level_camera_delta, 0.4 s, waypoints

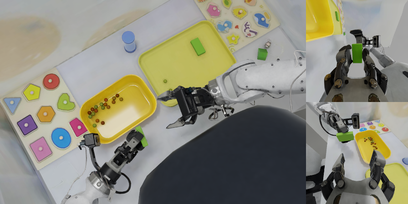R 30 873 134, -89 33 -30, -31 4 95, 80. L -39 871 68, 62 -5 78, -4 -100 -3, 30. Camera 1025, 0 98 19, 100 0 0

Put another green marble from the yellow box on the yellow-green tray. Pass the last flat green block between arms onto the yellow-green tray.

R501491483498494511501 L511497511503501491488
